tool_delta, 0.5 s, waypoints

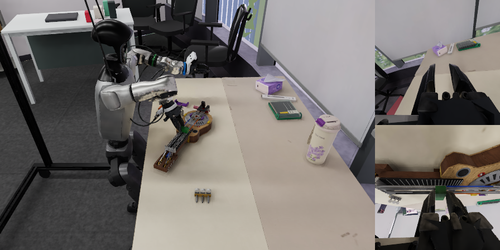R -28 693 930, 45 87 -22, 45 0 90, 20. L 97 590 1297, 97 14 21, 16 30 -94, 28. Camera 768, 0 59 81, 100 0 0

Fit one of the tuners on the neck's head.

R501501498500500499515 L503499500500501501505
